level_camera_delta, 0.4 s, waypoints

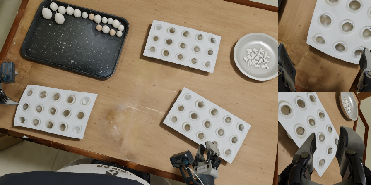R 225 966 86, 18 36 91, 66 -73 16, 32. L -431 975 282, 59 80 9, 17 -1 -99, 101. Camera 1119, 0 96 27, 100 0 0

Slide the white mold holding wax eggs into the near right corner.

R489529466500491483499 L471534478494517506499
